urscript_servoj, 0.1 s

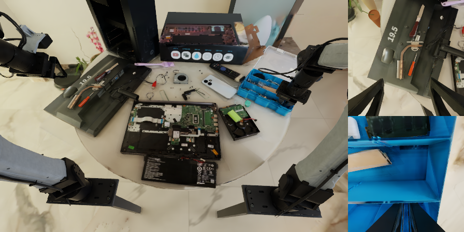R joints -16 112 76 -49 2 19, 360 -421 28, 9 -5 -99, -58 -82 -1, 10. L joints 28 84 80 -60 16 30, 323 433 209, 49 -4 -87, -8 -100 0, 71. Camera -77 -2 556, 57 5 -82, 5 -100 -3
servoj([-0.2875, 1.9540, 1.3304, -0.8489, 0.0291, 0.3242]) # right
rq_move(229) # right
servoj([0.4948, 1.4729, 1.3939, -1.0533, 0.2730, 0.5157]) # left
rq_move(72) # left

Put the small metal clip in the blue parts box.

servoj([-0.2849, 1.9557, 1.3325, -0.8508, 0.0287, 0.3283]) # right
rq_move(194) # right
